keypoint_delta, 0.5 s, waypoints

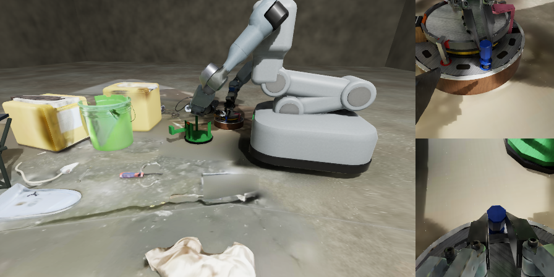R 147 497 1565, -25 66 -71, -95 -1 33, 17. L 103 459 1490, 57 42 71, 78 0 -63, 100. Camera 603, 0 40 92, 100 0 0

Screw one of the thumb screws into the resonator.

R500500500514500495486500505 L500500500503500497496500503
